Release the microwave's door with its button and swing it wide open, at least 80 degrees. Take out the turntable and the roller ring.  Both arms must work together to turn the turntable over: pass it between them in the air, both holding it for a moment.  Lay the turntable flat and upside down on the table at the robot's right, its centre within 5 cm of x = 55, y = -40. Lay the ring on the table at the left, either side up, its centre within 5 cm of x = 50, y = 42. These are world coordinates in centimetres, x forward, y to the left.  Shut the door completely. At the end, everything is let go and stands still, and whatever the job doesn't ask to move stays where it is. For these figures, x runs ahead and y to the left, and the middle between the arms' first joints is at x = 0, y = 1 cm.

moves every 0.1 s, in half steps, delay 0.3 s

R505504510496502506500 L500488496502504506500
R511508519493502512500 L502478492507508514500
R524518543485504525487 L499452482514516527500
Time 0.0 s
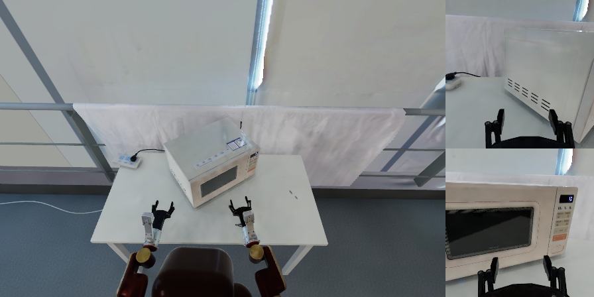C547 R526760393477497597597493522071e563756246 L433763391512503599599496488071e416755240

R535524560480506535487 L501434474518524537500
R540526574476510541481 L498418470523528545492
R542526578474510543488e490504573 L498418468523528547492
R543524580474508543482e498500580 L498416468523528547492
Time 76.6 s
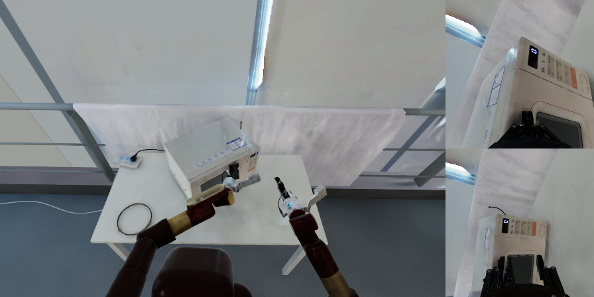C547 R570723393492541591537586465049e610728262 L526739434529526592539584463000e437721326

L471498518502494502500
L476500505502494502500
L484500493502494502500
L492498466500496502514
L505498442500502500508
L508492421500512498523
L493494416500516500516
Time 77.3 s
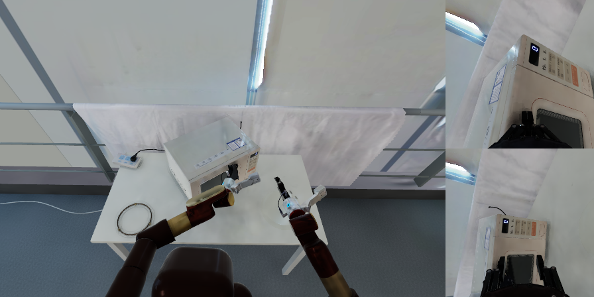C547 R570723393492541591537586465049e610728262 L524739433527526593539585465001e435722325

L483492419500518500530
L487492417500520500521
L491494438500514500520
L496496458500510500510
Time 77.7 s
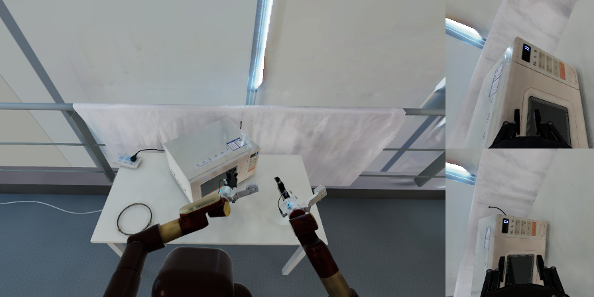C547 R570723393492541591537586465049e610728262 L523738419533526591536585462026e426725323

L501500478500506500505
L502502492
L504502496
L504502498
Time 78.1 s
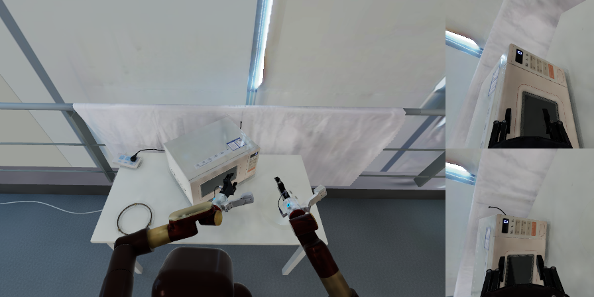C547 R570723393492541591537586465049e610728262 L520736408541526588533586460049e416726321

L502502498
hold
hold
hold
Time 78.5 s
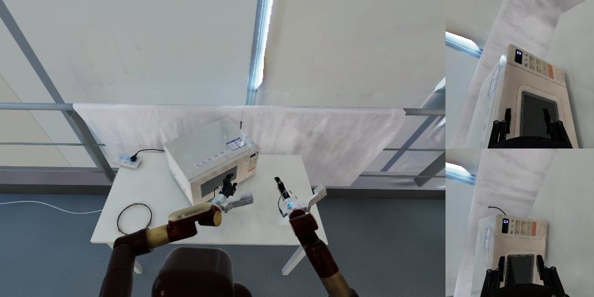C547 R570723393492541591537586465049e610728262 L520736408541526588533586460049e415726321

hold
hold
hold
hold
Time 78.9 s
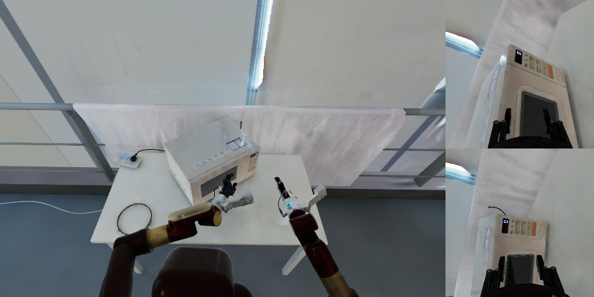C547 R570723393492541591537586465049e610728262 L520737408541526588533586460049e415726321

hold
hold
hold
hold
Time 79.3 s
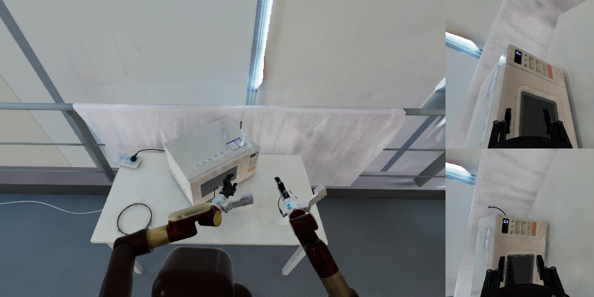C547 R570723393492541591537586465049e610728262 L521737408541526587532586460049e415726320

done
